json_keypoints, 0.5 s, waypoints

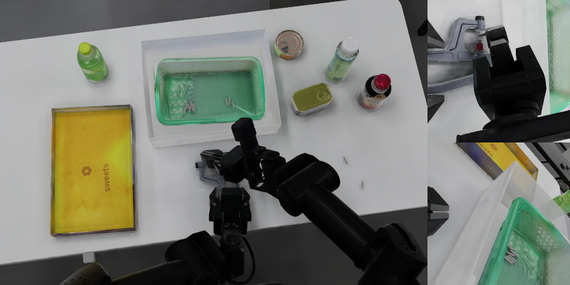R 484 16 33, 37 73 -57, 63 -65 -43, 3. L 390 -33 20, 77 -6 -64, -7 -100 0, 55. Camera 144 24 1368, 27 -2 -96, -7 -100 0
{"right": {"points": [439.0, -71.9, 101.1, 476.8, 23.3, 37.5, 491.1, 8.3, 27.7]}, "left": {"points": [298.1, -25.7, 97.1, 387.3, -70.4, 20.4, 392.9, 4.8, 20.1]}}

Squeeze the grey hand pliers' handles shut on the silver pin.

{"right": {"points": [433.2, -82.5, 162.9, 477.6, 6.0, 94.3, 489.5, -8.2, 86.7]}, "left": {"points": [284.6, -25.2, 112.2, 373.2, -77.4, 35.4, 379.9, 12.8, 35.2]}}
